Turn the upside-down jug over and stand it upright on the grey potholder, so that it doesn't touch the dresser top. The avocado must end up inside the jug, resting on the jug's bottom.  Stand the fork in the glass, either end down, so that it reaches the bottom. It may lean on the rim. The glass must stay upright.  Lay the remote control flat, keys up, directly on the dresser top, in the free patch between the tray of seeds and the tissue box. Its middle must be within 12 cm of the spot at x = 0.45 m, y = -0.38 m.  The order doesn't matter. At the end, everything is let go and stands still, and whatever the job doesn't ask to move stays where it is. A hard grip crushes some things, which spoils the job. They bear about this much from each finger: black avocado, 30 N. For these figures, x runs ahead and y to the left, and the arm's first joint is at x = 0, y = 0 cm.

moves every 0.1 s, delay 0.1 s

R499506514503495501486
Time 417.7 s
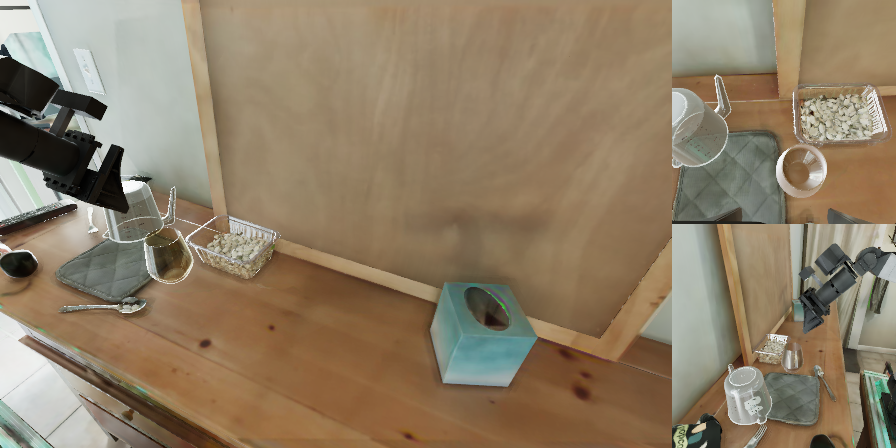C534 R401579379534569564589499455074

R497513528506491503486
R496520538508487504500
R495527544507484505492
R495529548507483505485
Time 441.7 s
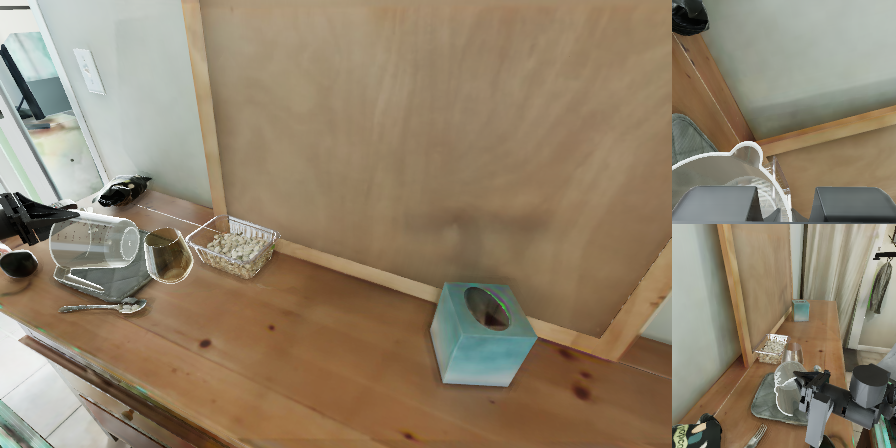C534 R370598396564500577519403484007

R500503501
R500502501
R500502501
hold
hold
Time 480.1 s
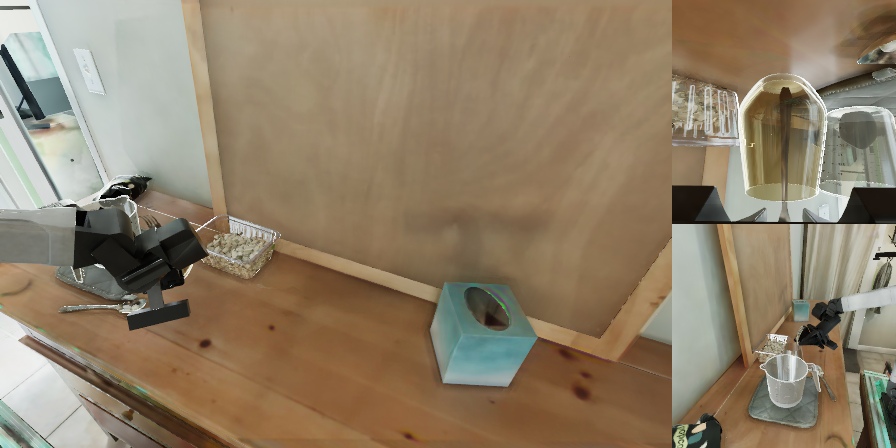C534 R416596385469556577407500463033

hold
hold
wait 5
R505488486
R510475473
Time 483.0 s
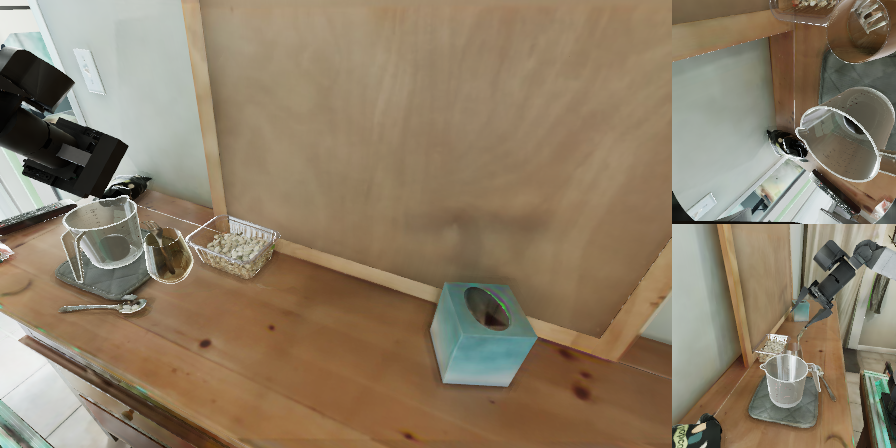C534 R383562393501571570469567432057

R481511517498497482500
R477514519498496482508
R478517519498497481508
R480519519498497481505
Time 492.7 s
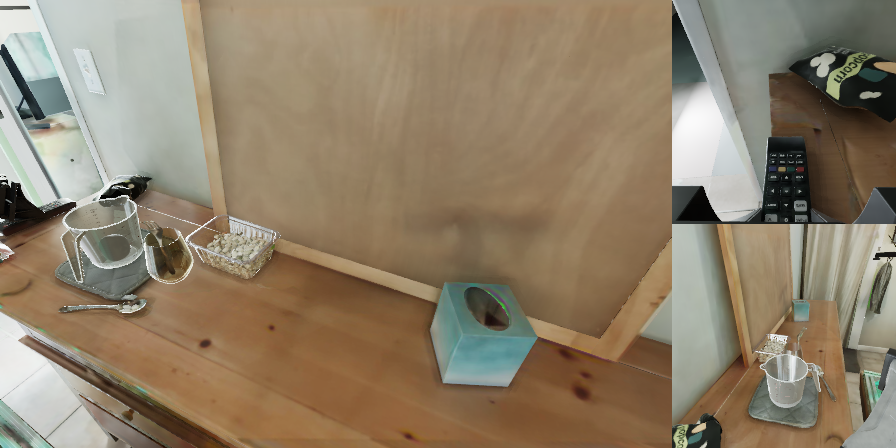C534 R302627439543541580588502452038

R500504499
R500504499
R500504499
R500503499
R501492496
R500480493
R506461486500503501490
R513442479501506502490
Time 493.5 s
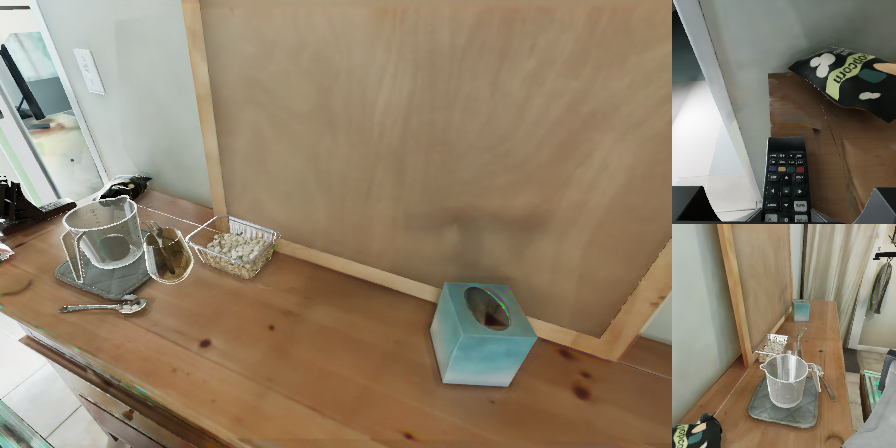C534 R302627439544542579587500451038

R524425476504509504490
R520431482507508504490
R529423479508510504490
R523430483509508504490
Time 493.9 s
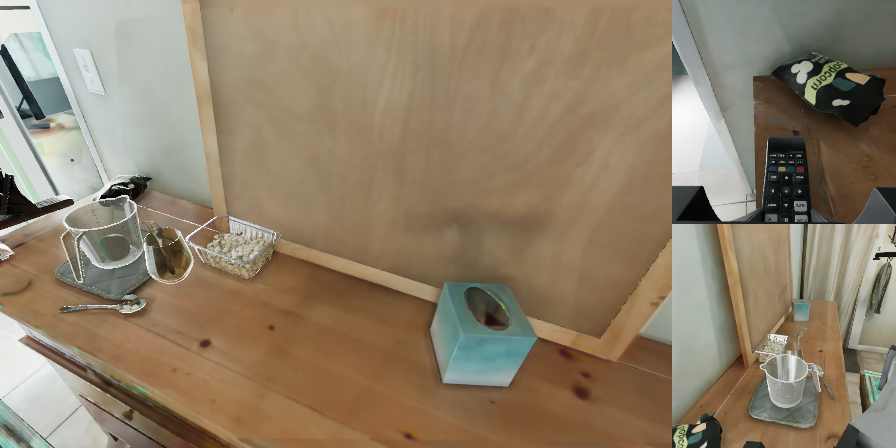C534 R305620435548545575585497448038

R534418482512510506490
R530426486512509506490
R526434490512507505490
R536428488512510505490
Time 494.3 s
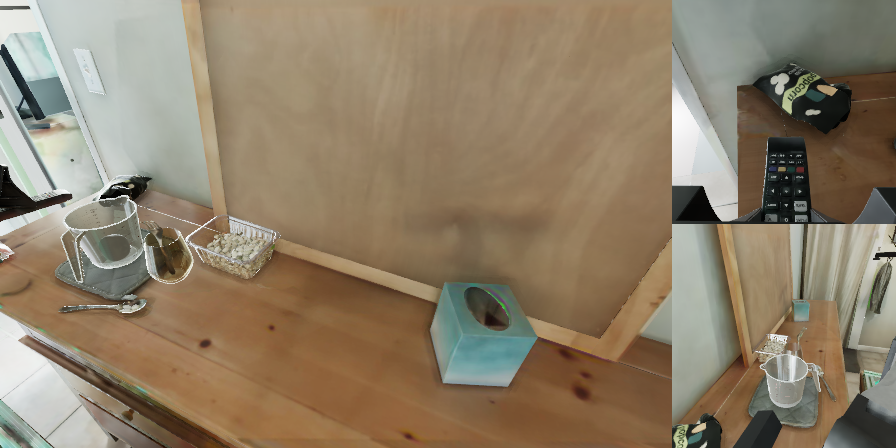C534 R310613431552546572582496443038

R529436489511508504490
R543426485512511505490
R536433488513509504490
R548426484513512504490
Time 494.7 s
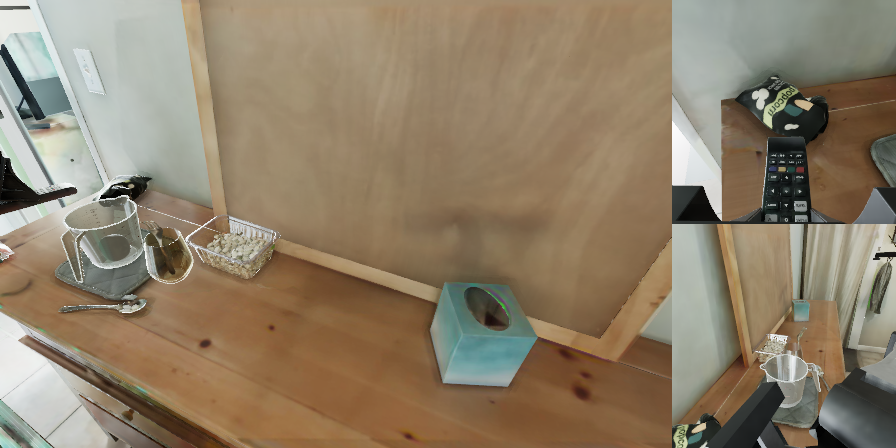C534 R316607429556545570579497439038

R538431486513509504490
R541433485513510504490
R545434484513510504490
R536440485512508504490
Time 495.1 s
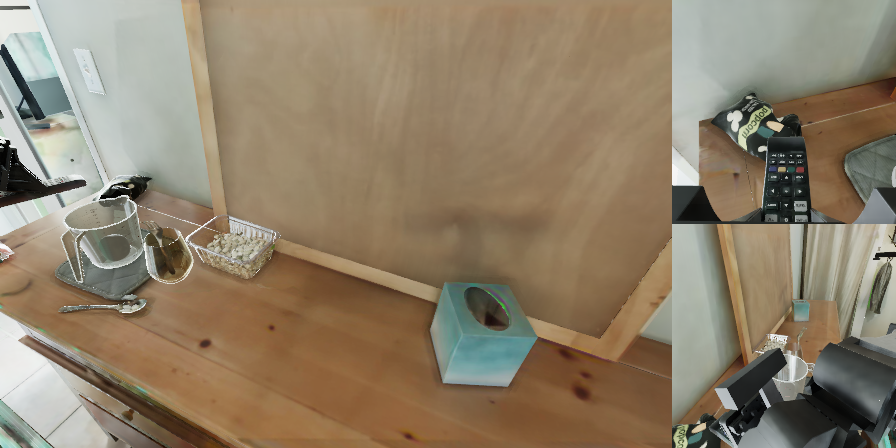C534 R326599428561544566574499433038

R540438485513509504490
R532444486512507503490
R537443485512508503490
R544440484513509503490
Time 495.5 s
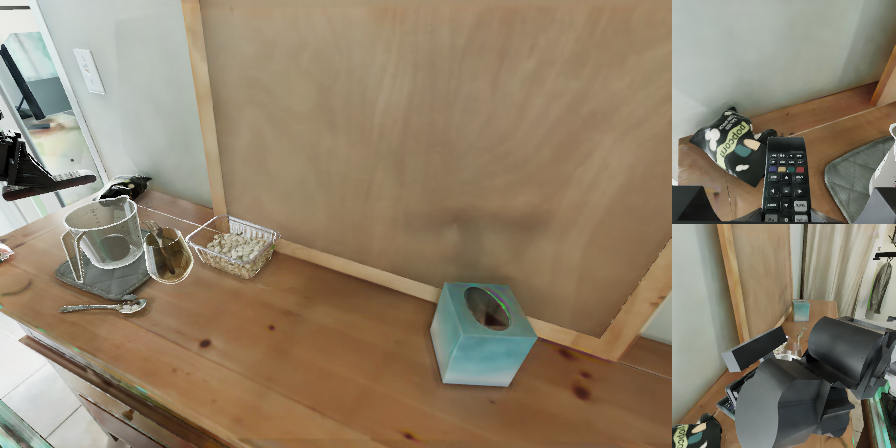C534 R335594427565544562569499428038

R537441485514508503490
R542439483514509503490
R532446484513507503490
R536450483511507502490
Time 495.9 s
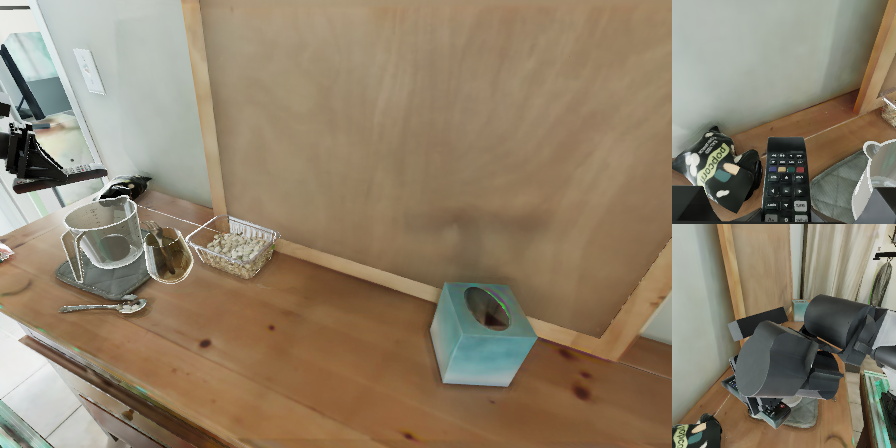C534 R345589426569543558564502423038

R544450483511508502490
R551447481512510502490
R543449481512508502490
R542451481511507502490
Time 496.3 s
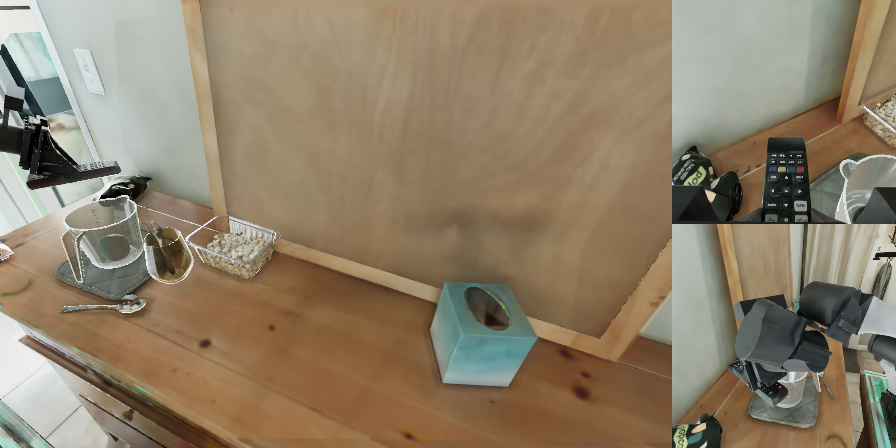C534 R356585425573543553557503418038

R541454481510507501490
R545456482510507501490
R536459484510506501490
R538458483511506501490
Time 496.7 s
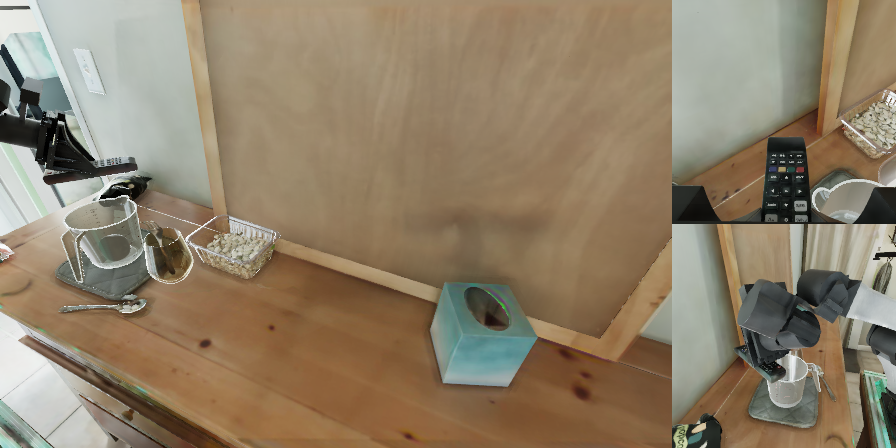C534 R366582423577542548552504415038

R538457483512506502490
R543456483512506502490
R535457484513505501490
R537458484513505501490
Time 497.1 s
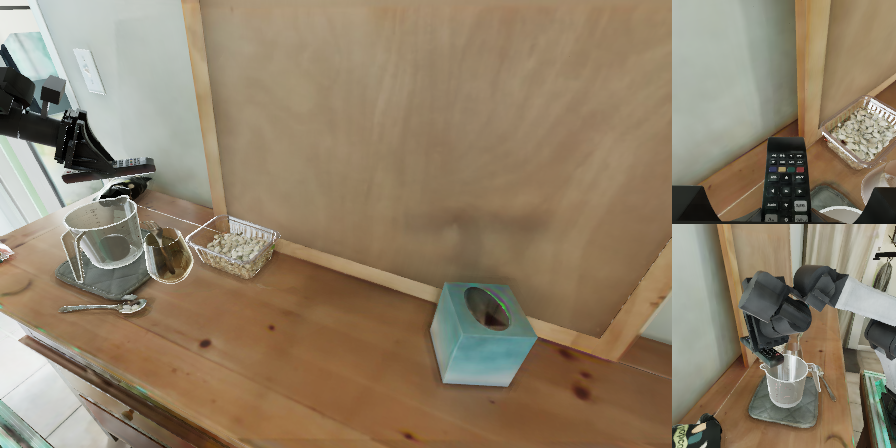C534 R380580421581542541544503410038

R536459484512505501490
R540459484513505501490
R532460485513504500490
R535459484513505499490
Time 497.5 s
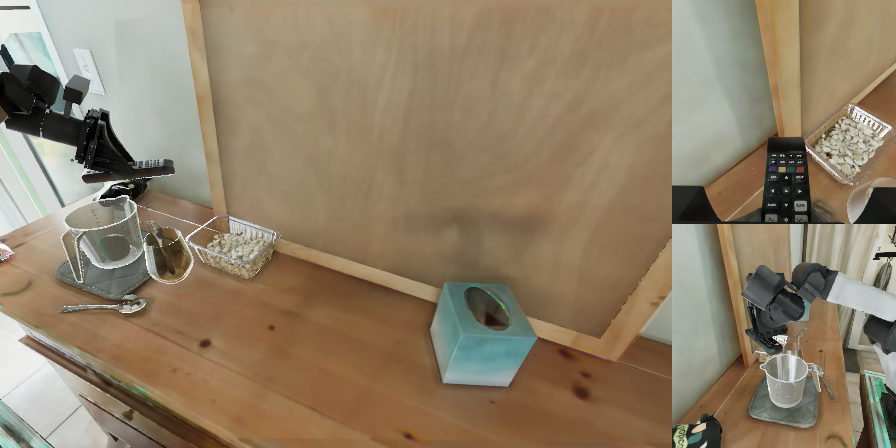C534 R392580419583543535538503407038

R535459484513505499490
R540460484513506499490
R532460484513504499490
R533462483512505499490
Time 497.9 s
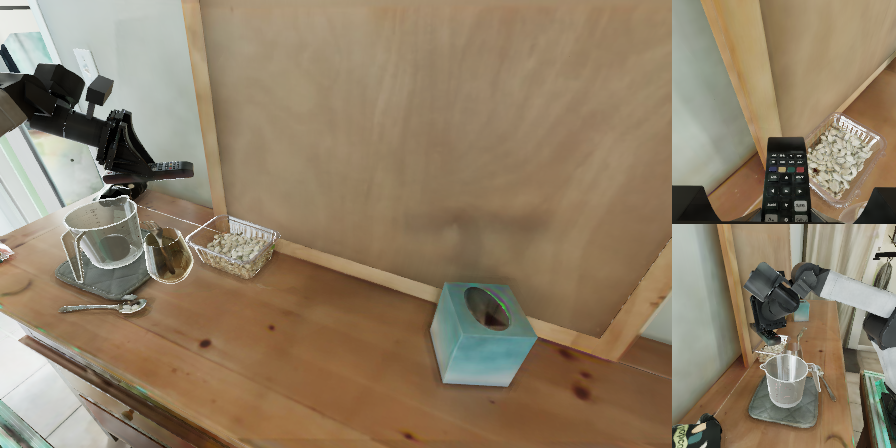C534 R402579417585543531532504405038

R533463484512504498490
R538464483512505498490
R531464485512504498490
R533466483512505497490
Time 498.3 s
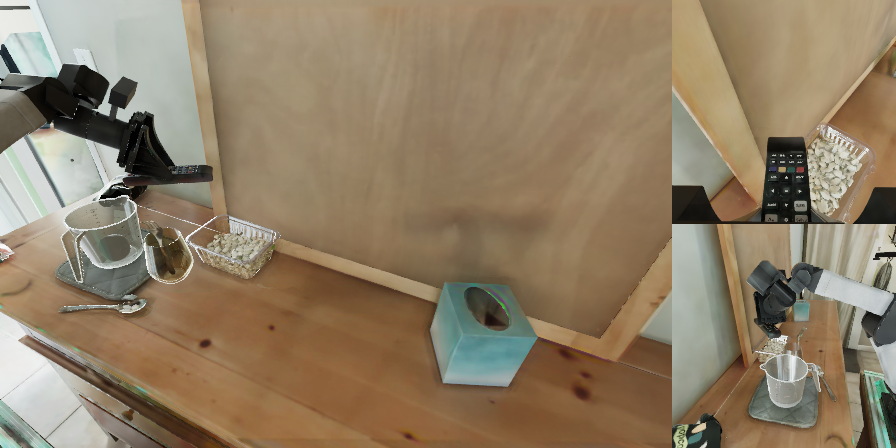C534 R416579414586544525525505403038

R533468484511504497490
R537470484511505497490
R529468485511504496490
R531470485511504496490
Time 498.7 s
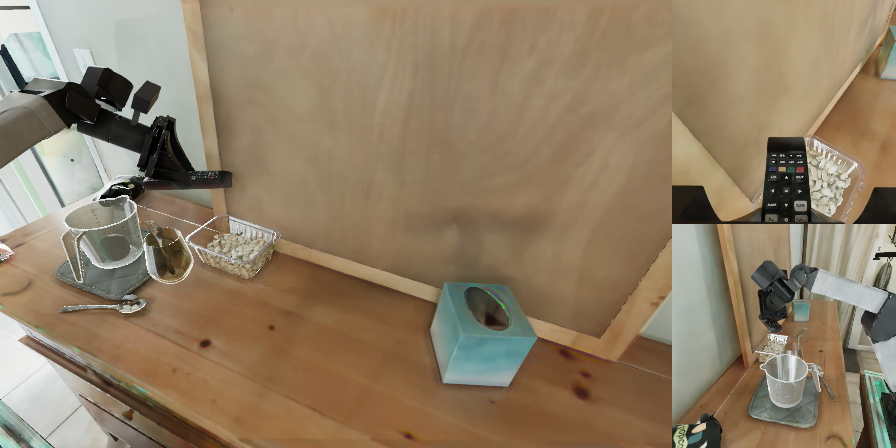C534 R428580410588544519518506402038

R532474487510504496490
R536476485509505496490
R530474487509504496490
R532479487508504496490
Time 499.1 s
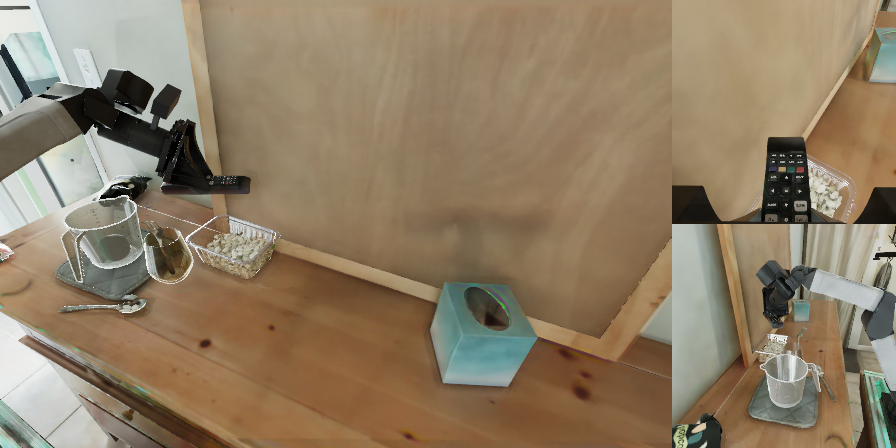C534 R437580407588544515514507401038

R532484489508504496490
R536486488508504496490
R530485490507503496490
R531488488506504495490
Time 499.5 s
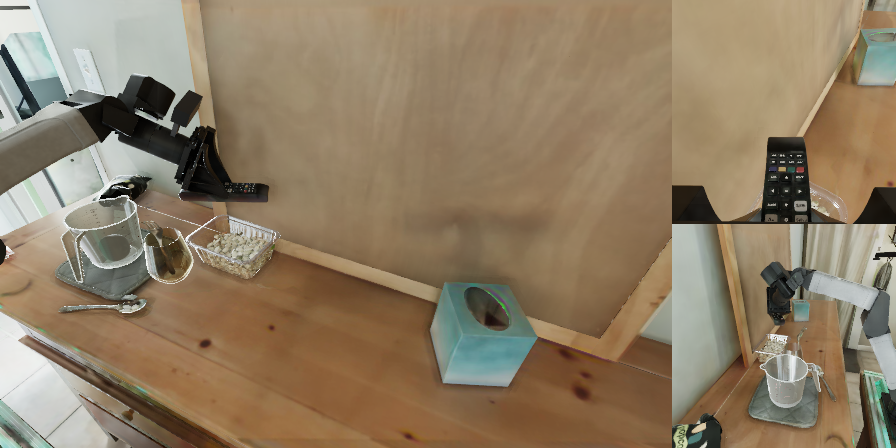C534 R449582402589544510507508401038

R531490488506504495490
R535492486506504495490
R529488488506503495490
R530489486506503495490
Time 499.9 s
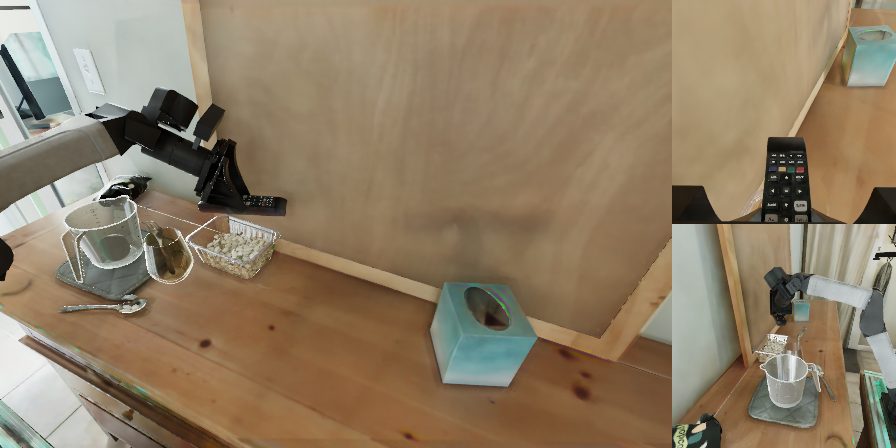C534 R459587398589545504501507400038

R530491485506503495490
R533494484506503494490
R527489487506503494490
R528490485505503494490
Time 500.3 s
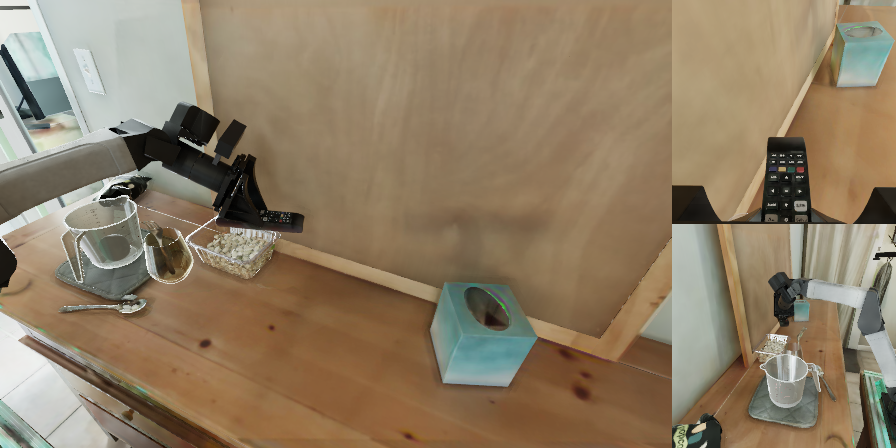C534 R468592392589546500496506400038

R528490485506503493490
R530495482505503493490
R524491484505502494490
R525490482505502493490
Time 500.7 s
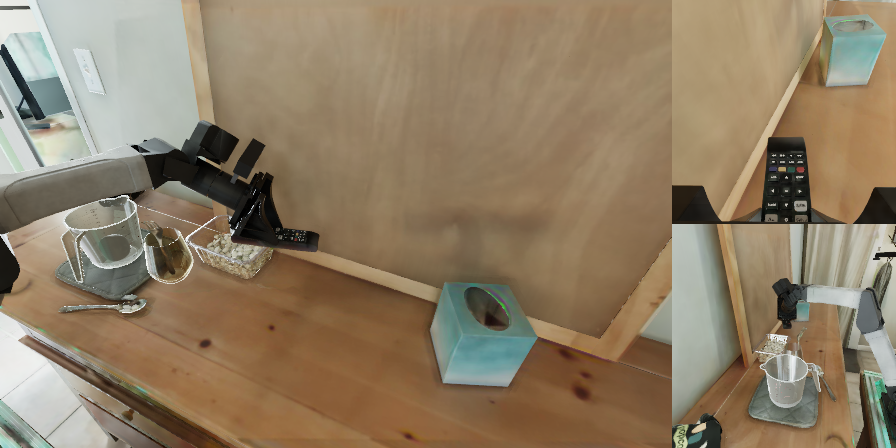C534 R476599386588547495492504400038

R525490483505502492490
R526495480505502492490
R521488484505502493490
R522487482505502492490
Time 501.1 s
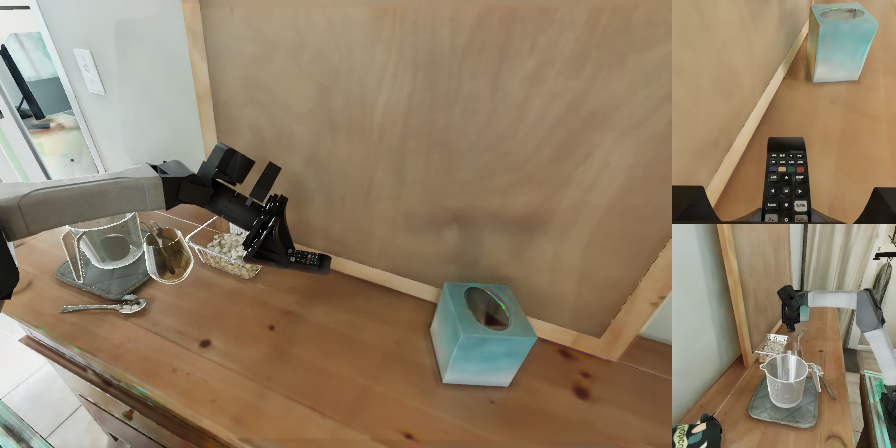C534 R482606380588548492489502401038

R522487481505501491490
R522496478504501491490
R517490481504501492490
R518485480505501491490
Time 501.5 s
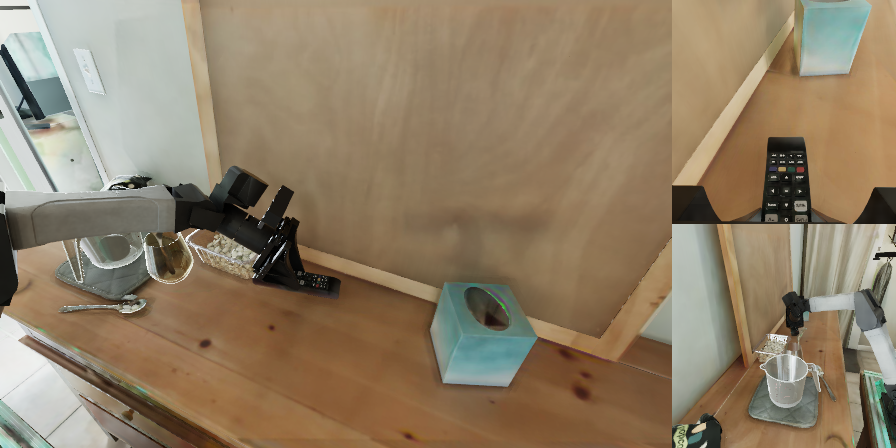C534 R488617372586549487486499401038

R520482481506500489490
R519487480505500489490
R515483482504500490490
R514477487505500489490
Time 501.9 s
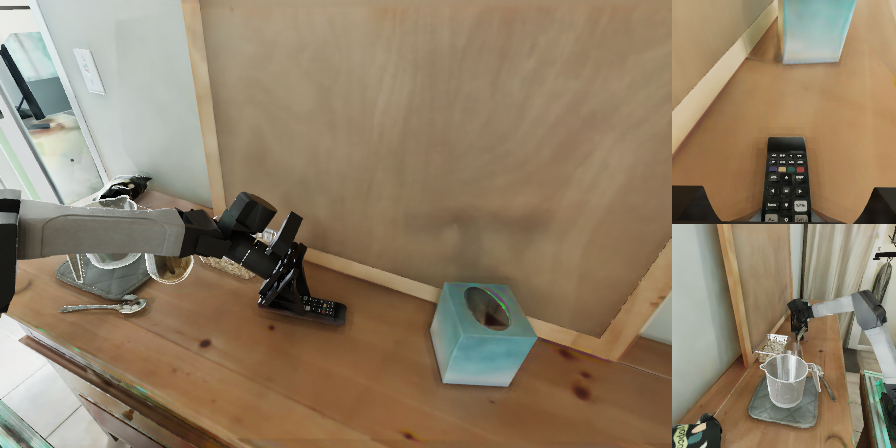C534 R491625365586549485485498401038

R510479489504500491490
R507483489503499492490
R505486488502499494490
R503487488502500495490
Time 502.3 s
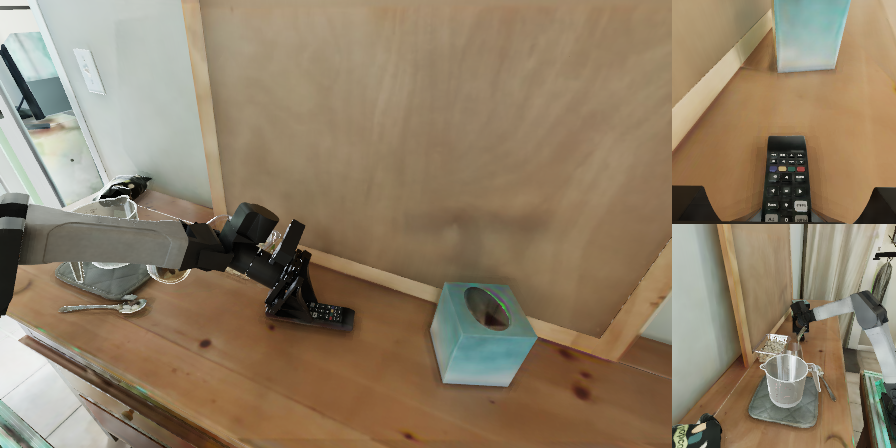C534 R495626363588545486484500401038

R500489489502500497490
R499492489
R498495489
R498498489
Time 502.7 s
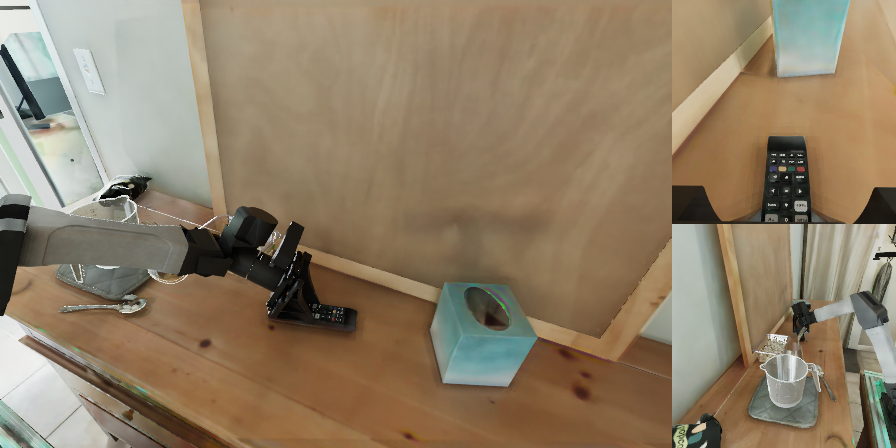C534 R496626362590542487484502401038

R498501489
R498501489
R497501489
R496501489
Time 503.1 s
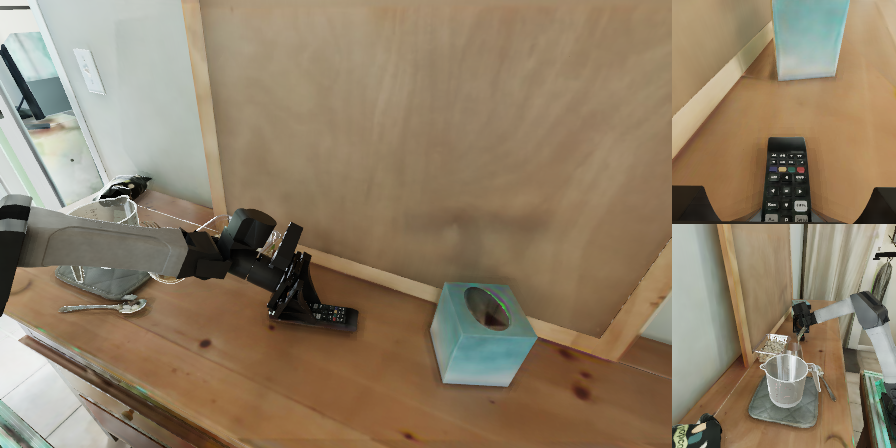C534 R497626362591540487485503401038

R496501489
R496501489499500502529
R496501489499500502529
R496500490500500502522
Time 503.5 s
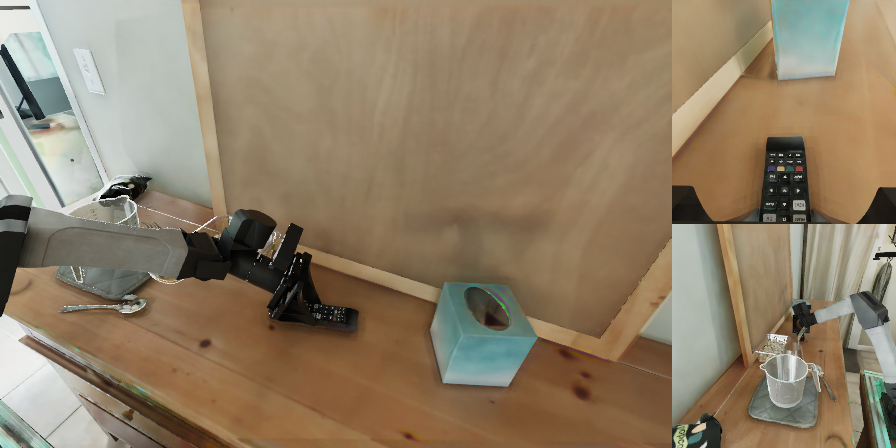C534 R496628361590541487485502401055

R499491495
R499488498
R499488499
R499489498
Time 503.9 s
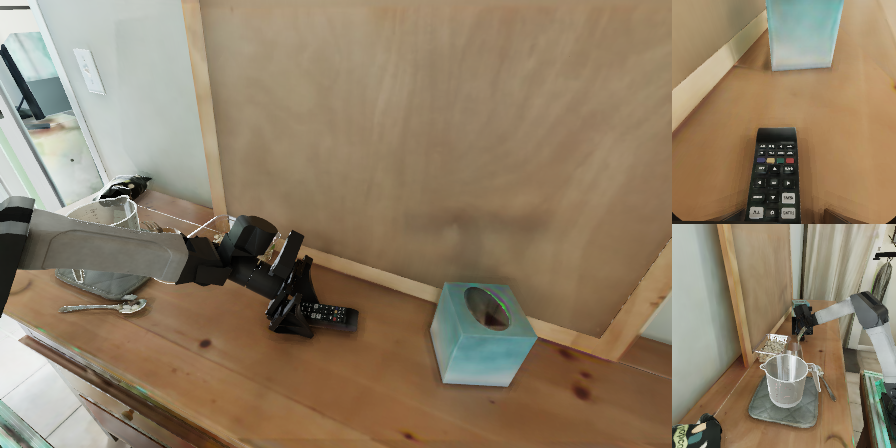C534 R496629360589543487485501401067

R499489499
R499489499
R500489500
R501490502
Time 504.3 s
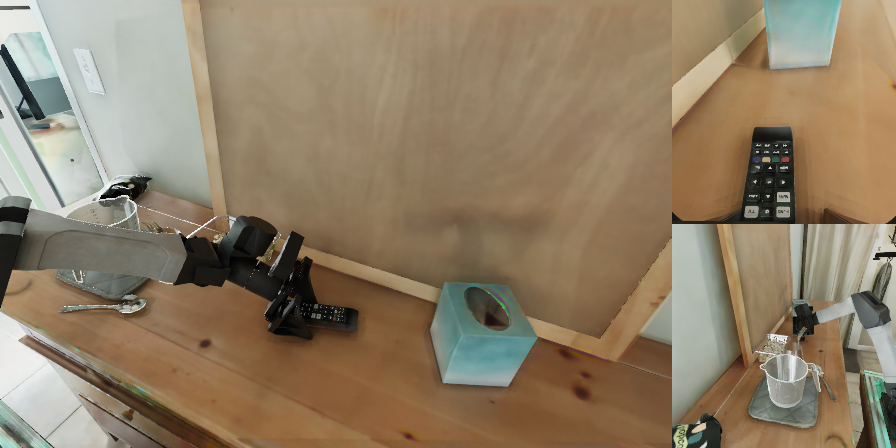C534 R495629359589544487485501401067

R502491503501500497500
R502494503
R502496502
R502497502
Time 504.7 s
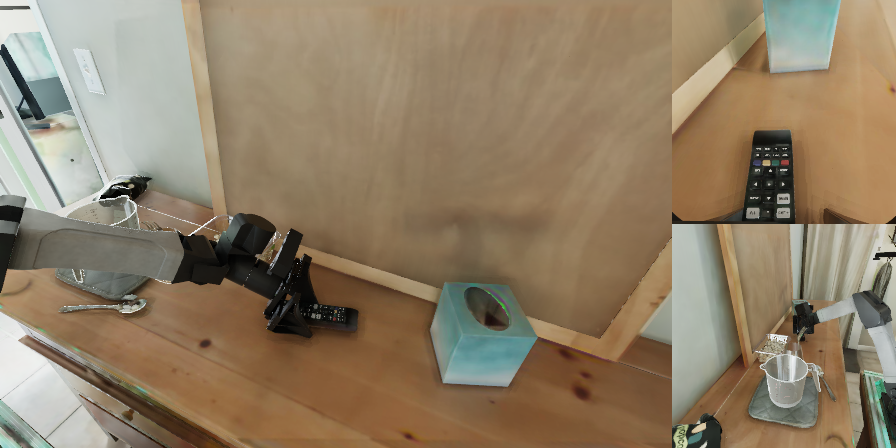C534 R495628359589543487485502401067

R502496502
R502497502
R501497502
R501498501
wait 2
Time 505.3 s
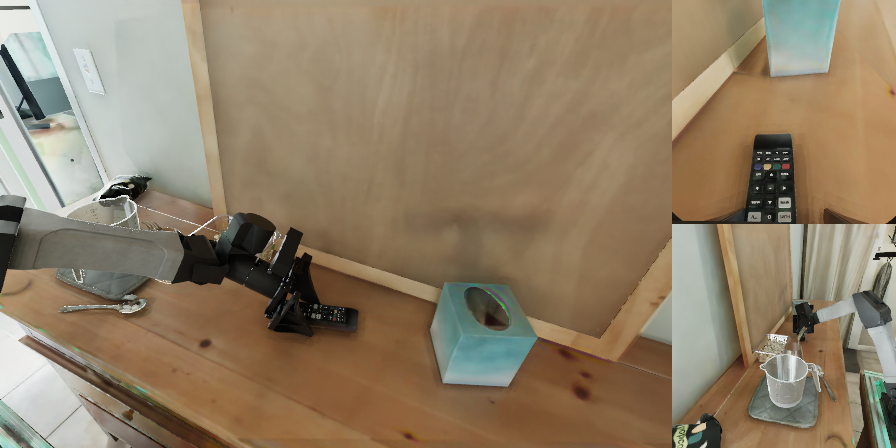C534 R496627359590542487485502401067

hold
hold
R494492503500500500504
R488483505
R477472506500500501507
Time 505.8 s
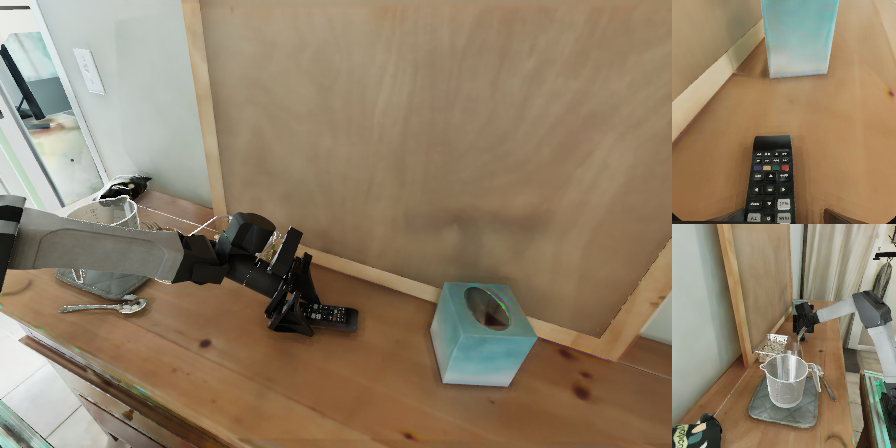C534 R496626359590541487484502401068

R469466507
R459463502
R452465496499501503500
R463483493497501504500
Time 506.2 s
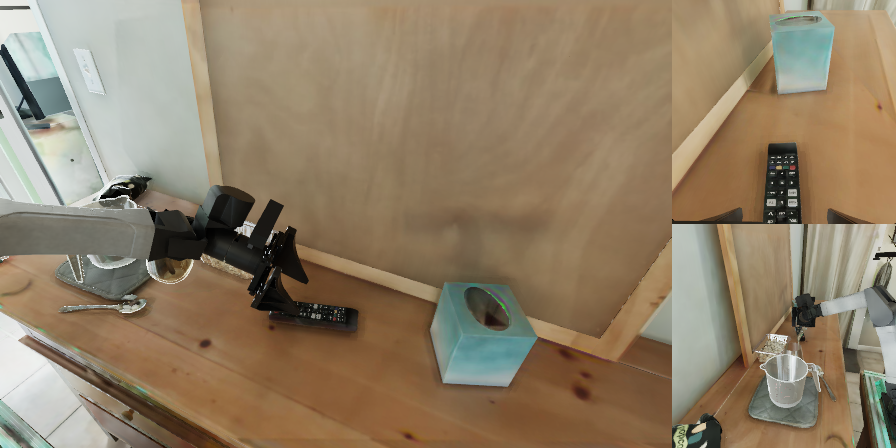C534 R488612361592538489485505401073

R478500493497502505500
R491515495496501506500
R494524496496501508500
R495522497496501507500
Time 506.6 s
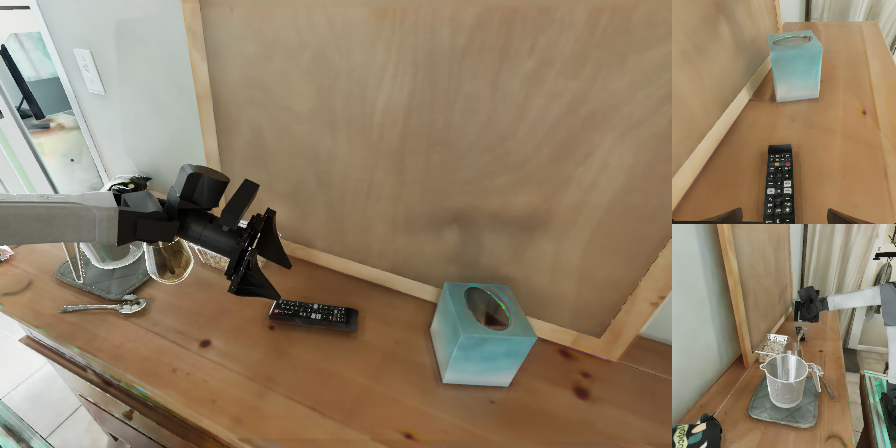C534 R481604360592537488485506401073

R496520498497500506500
R498517499497500505500
R499515500498500504500
R500512501498500503500
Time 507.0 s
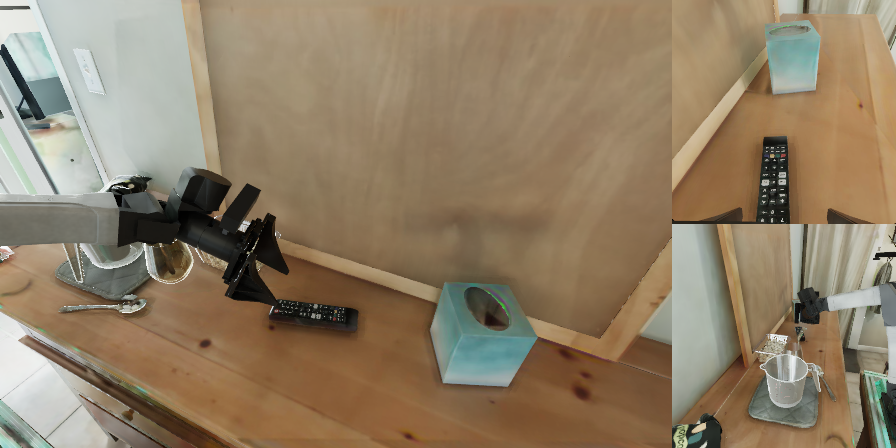C534 R480607359591540487484504401073

R500507501
hold
R501497501
R501497501
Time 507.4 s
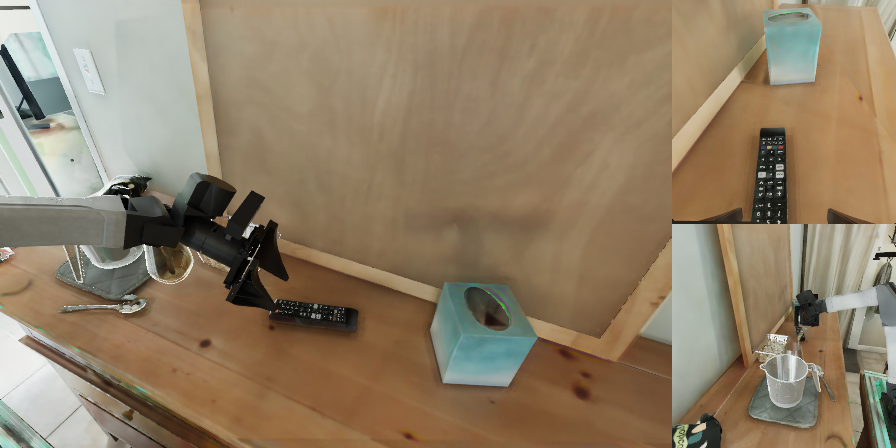C534 R480610359590542486484501401073

R501496501
R501497501
R501497501
R501497501
R501497501
R501497501
R501497501
R501497501
R501497501
R501497501
R501497501
R501497501
R501497501
R501497501
R501498501
R501498501
R501498501
R500498501
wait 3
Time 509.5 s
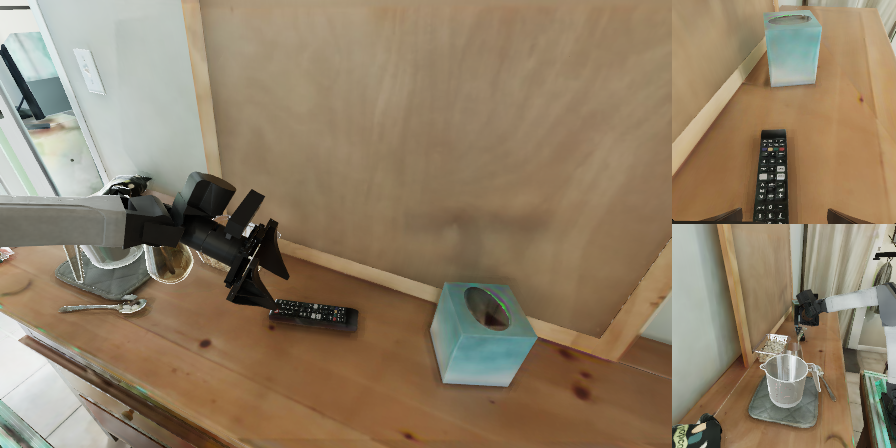C534 R480609359590542486484502401073

hold
hold
hold
hold
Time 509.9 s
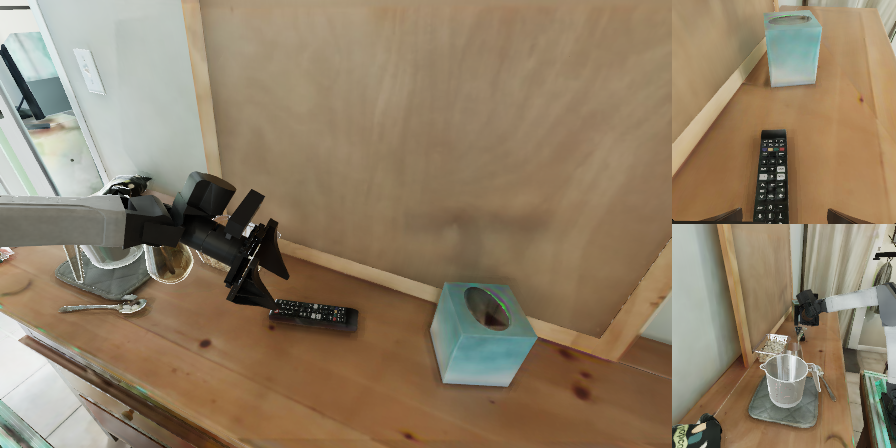C534 R480609359590542486484502401073

done
